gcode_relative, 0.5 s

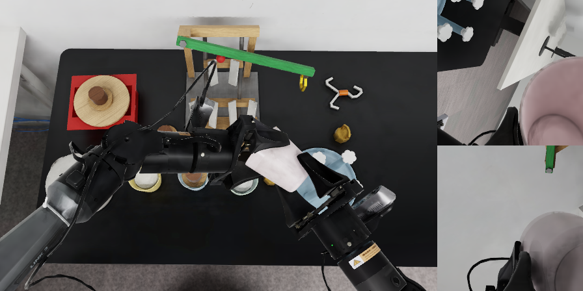R 251 -124 355, 85 51 -16, -38 35 -86, 62. L 283 -87 356, 8 -92 -39, 39 -33 86, 73. Camera 149 -6 859, 28 -1 -96, -2 -100 0

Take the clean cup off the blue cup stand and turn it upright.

T1 G91 G1 X-0.7 Y0.2 Z-0.5 A-0.3 B0.0 C0.4 S82.6
T2 G91 G1 X2.2 Y0.9 Z0.0 A0.2 B-0.2 C0.6 S62.7
